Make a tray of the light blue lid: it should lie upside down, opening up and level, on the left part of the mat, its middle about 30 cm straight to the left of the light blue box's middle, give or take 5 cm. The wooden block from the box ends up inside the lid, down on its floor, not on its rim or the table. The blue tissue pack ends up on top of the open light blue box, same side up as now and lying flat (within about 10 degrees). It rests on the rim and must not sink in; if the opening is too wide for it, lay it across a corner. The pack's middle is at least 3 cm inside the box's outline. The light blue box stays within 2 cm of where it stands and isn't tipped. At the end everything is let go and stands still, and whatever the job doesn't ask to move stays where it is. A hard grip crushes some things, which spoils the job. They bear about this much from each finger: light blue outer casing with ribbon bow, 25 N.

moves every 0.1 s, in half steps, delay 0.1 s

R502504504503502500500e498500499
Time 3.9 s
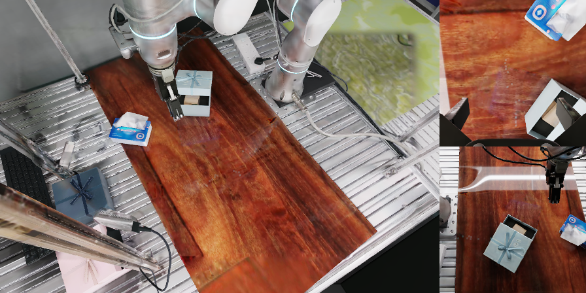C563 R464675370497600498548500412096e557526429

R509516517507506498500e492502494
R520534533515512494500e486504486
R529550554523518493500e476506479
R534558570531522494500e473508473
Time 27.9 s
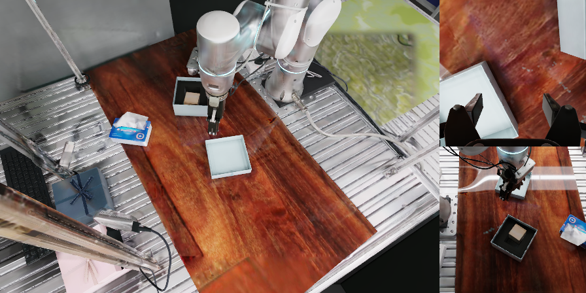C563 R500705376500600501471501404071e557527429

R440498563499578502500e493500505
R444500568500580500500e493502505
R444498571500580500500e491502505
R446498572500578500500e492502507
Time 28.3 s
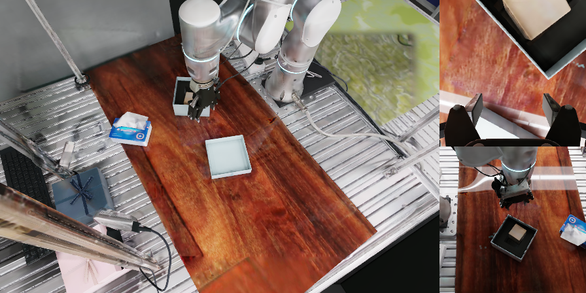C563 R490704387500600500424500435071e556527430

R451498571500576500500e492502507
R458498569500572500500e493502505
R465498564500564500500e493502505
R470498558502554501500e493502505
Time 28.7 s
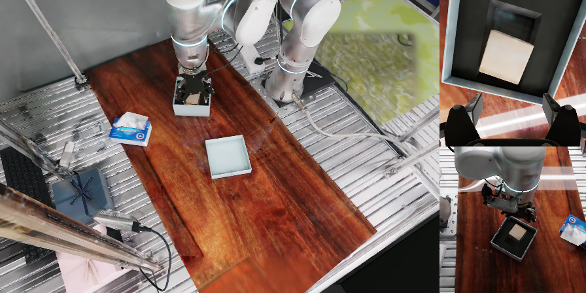C563 R481704401500600500401500484071e554527431

R477500548502544501500e495500503
R484500536500532500500e496500502
R490500523500520500500e496500502
R494500511500508500500e497500500
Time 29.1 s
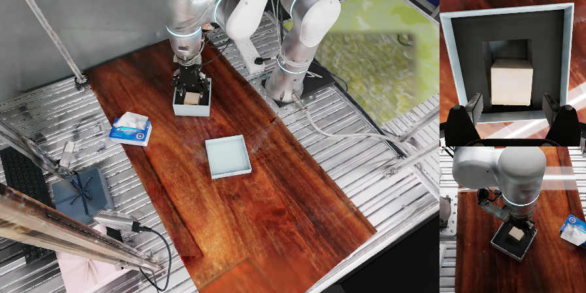C563 R477704409500600500401500513071e554527432

hold
hold
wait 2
R502508501
R503516502
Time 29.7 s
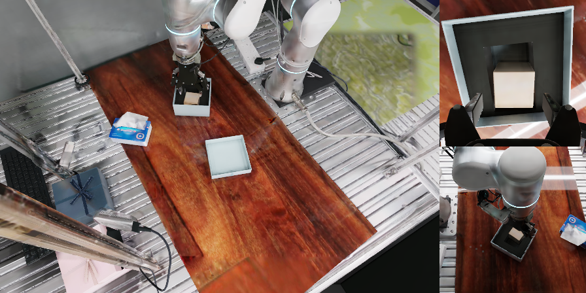C563 R476704410500600500401500515071e553527432

R506522502
R509524505
R508524503
R505522504
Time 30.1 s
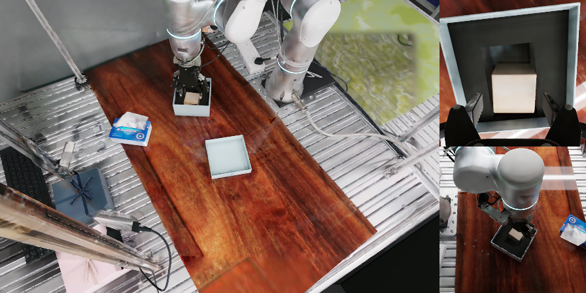C563 R476707410500600500401500514071e550528430

R502520501
R500516500
R500510500
R499506502
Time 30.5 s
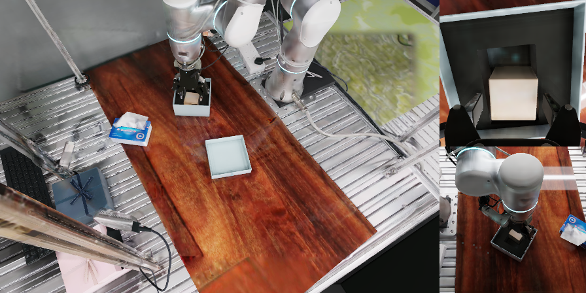C563 R477711410500600500401500514071e546529429

hold
R497500500
hold
hold
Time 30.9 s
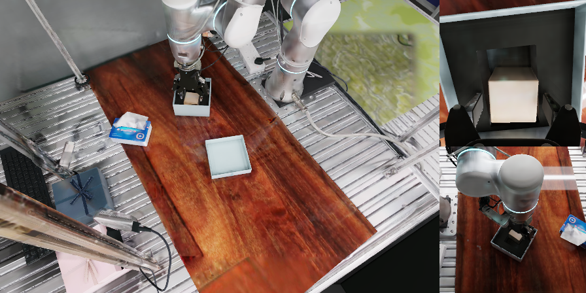C563 R477711410500600500401500514071e545529428

R498500499500500500468
R500500500500500500468
R500500500500500500469
R500500500500500500483
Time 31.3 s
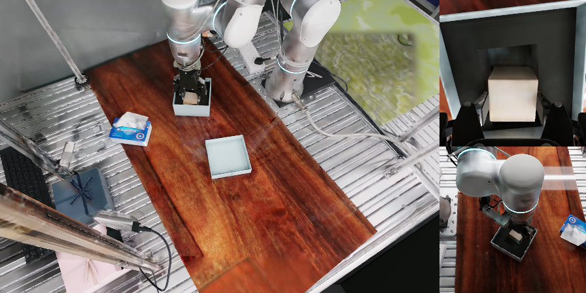C563 R476711410500600500401500514056e545529428

R500500500500500500483
R500500500500500500483
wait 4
R499498502
R497494500
R494490501
R490484500
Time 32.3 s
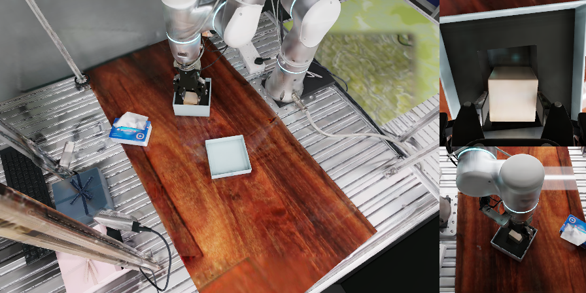C563 R476711410500600501401500514056e546529429

R491480498
R492478497
R492476497
R494474498
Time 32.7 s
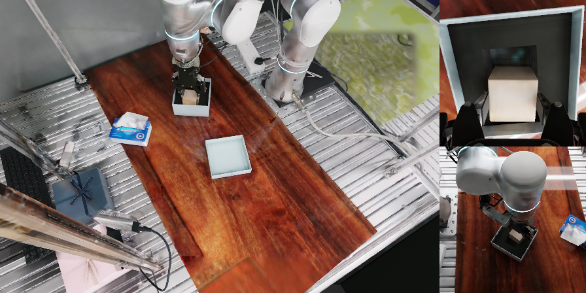C563 R476708410501600501401501515056e549528430

R494472495
R494470495
R494470495
R494470498
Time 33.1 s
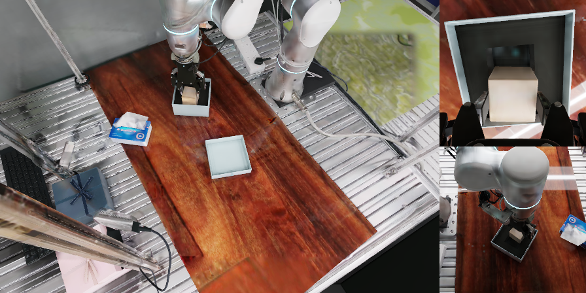C563 R475703410501600501401501515056e554527432

R495470496
R495470496
R495468496
R495468496
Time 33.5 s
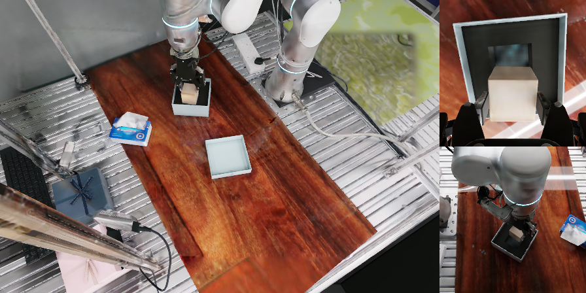C563 R475698410501600501401501515056e559526434

R495468496
R498468496
R500468497
R498468496
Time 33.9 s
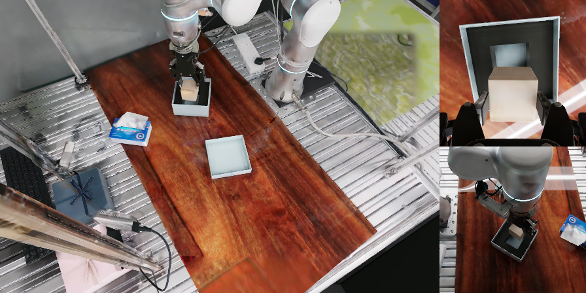C563 R476692410501600501401501515056e565526436

R495478496
R495490496
hold
hold
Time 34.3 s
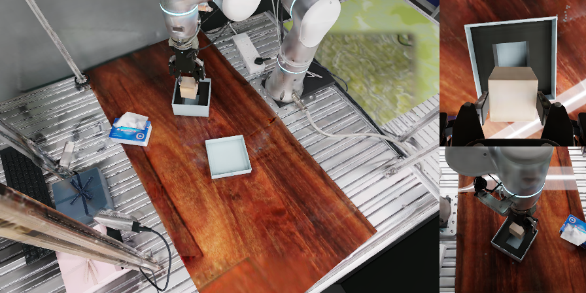C563 R475689410500600500401500515056e568525437

hold
R503500490500494500490e500500500
R507502465500478500490e495500496
R517506430500454500490e491500493
R529508395502434501490e484500488
R546510371502420501490e482502484
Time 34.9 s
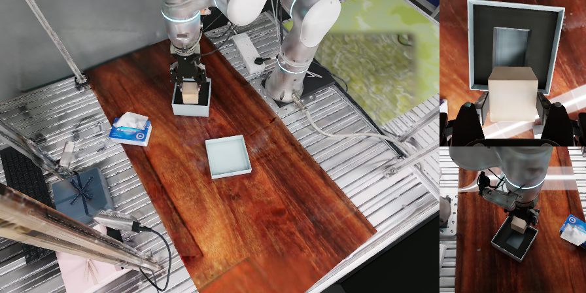C563 R478689401500600501400500492056e567525436

R564514357501408498490e480502480
R581516355501402498490e479502478
R590514357500402500490e480502477
R602512364500406500490e485502478
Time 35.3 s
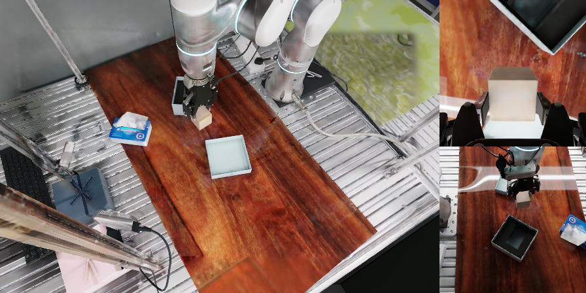C563 R490692375499600501427500432056e564526433

R606514382500414497490e486502476
R597512403500426497490e489502479
R576508430498446499490e492502484
R549504457500466500490e497500490
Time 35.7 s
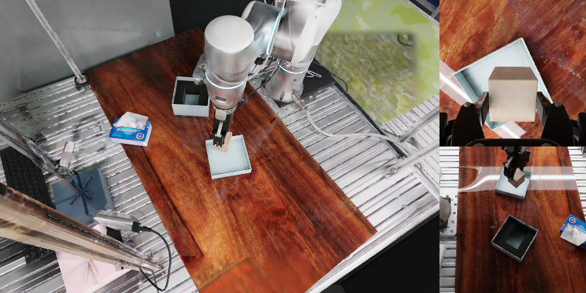C563 R509694354500600500475500403056e561526429

R522502482500486500490e498500496
R507502495
hold
hold
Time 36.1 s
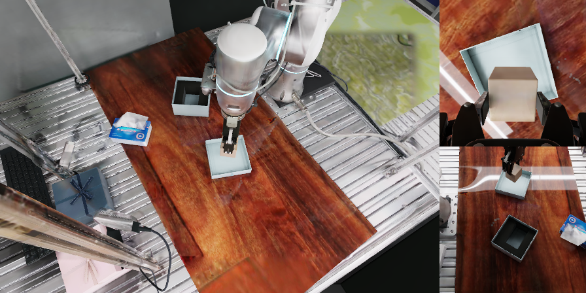C563 R513694350500600500486500401056e561526428

hold
R500510500
R500520500
R503530505
R504532508
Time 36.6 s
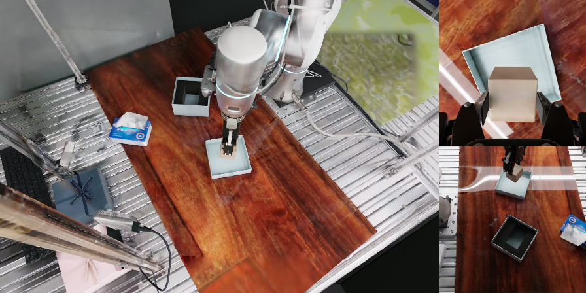C563 R513696349499600499486499401056e559526426

R504532508
R504532508
R504520508
R504520508
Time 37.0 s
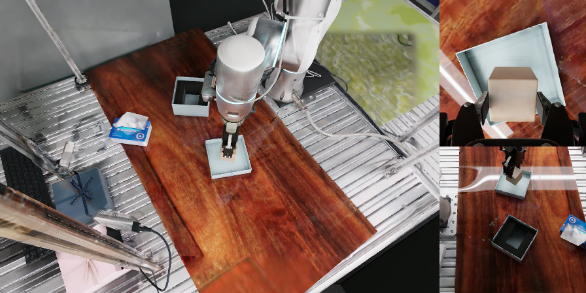C563 R513702350500600500486500401056e555527422

R502520504
R503520505
R504520508
R502518504
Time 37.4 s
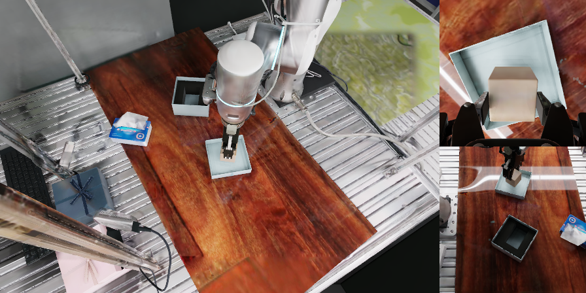C563 R513705350500600500486500401056e553528420

R502520507
R501514506
R502512504
R500512500
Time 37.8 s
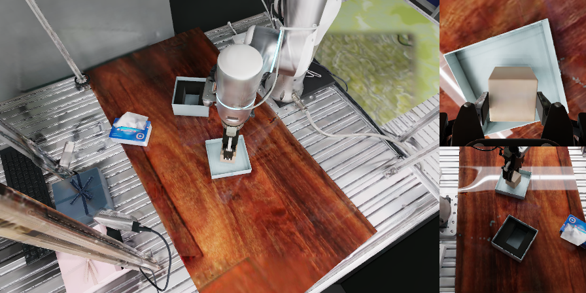C563 R513708351500600500486500401056e551529417

R499514502
R500512503
R499512502
R500508500
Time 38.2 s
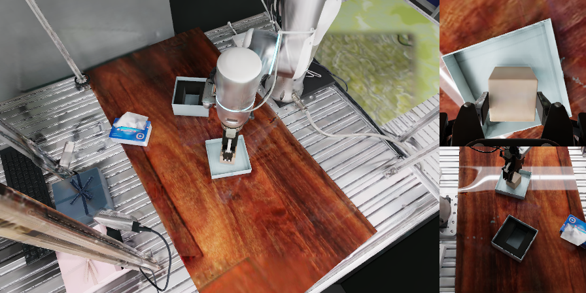C563 R513710350500600500486500401056e549530415

R499506502
hold
hold
R498500499e491502505
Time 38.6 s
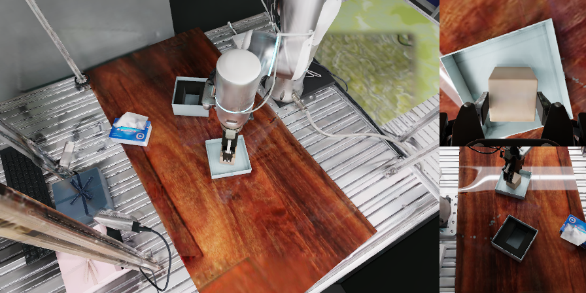C563 R513711350500600500486500401056e548530415

R498500499500502500539e492502507
R501500498500502500539
R501494498500500500539
R500488500500500500529
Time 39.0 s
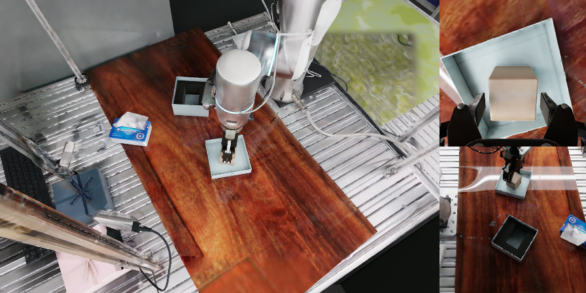C563 R513711350500600500485500401073e548530415

R498482499500500500516
R498478496
R497484495
R497492495
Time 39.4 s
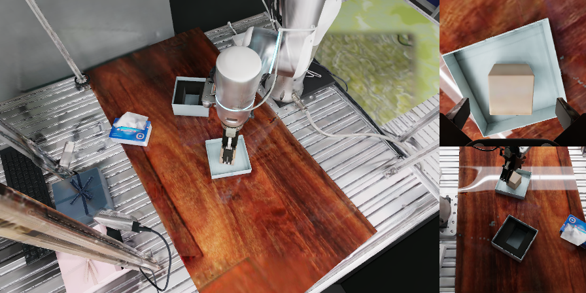C563 R513708350500600501486501401095e550529417

hold
hold
hold
hold
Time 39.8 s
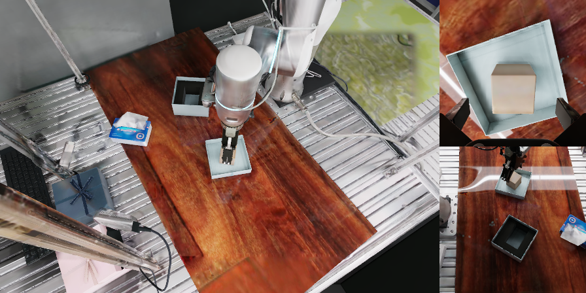C563 R513707350500600500486500401095e550529418

hold
R487500497e495502496
R449500488e477508487
R393500477498502499500e453518476
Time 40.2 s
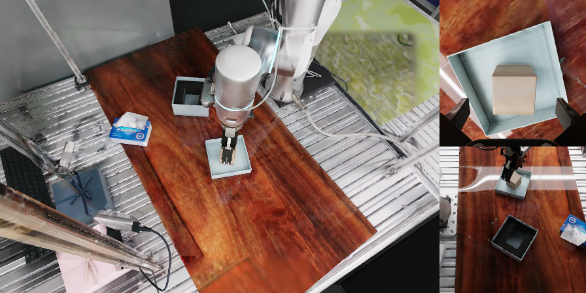C563 R512707350500600501487501401095e548530417

R335500474496504499500e430528470
R285502486496506499500e411540468
R249506511496508499500e398550471
R229510543496508502500e392560479
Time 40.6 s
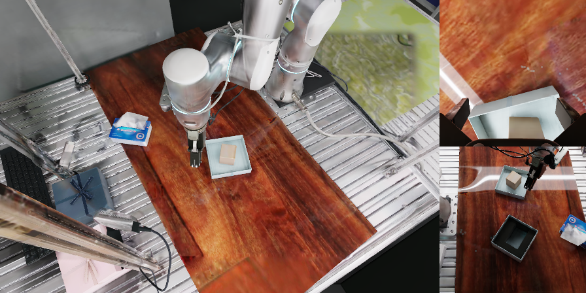C563 R481709348503600500489500401095e535535413

R230512575498508506500e396564489
R251514599498506506500e402564499
R292516606501504506500e417560506
R338512596502504504500e435550508
